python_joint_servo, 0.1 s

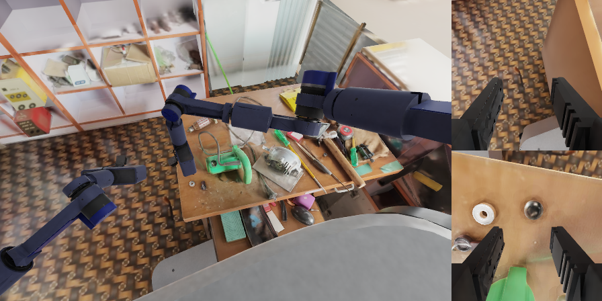R joints -32 96 21 -50 51 87 -39, 466 -48 60, -1 0 -100, 100 1 -1, 31. L joints 51 80 -24 -94 -13 78 -50, 493 139 112, 55 -18 -82, -31 -95 0, 31. Base. Head -22 56. Camera 43 -29 765, 52 -21 -83, -38 -93 0
right.servo_j([-0.564, 1.673, 0.367, -0.880, 0.893, 1.512, -0.681])
right.gripper.move(0.031)
left.servo_j([0.892, 1.397, -0.418, -1.647, -0.230, 1.364, -0.871])
left.gripper.move(0.031)
base.move(0.000, 0.000, 0.000)
head.move(-0.385, 0.978)

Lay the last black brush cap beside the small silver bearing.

right.servo_j([-0.528, 1.579, 0.371, -1.056, 0.940, 1.604, -0.593])
right.gripper.move(0.032)
head.move(-0.384, 0.977)
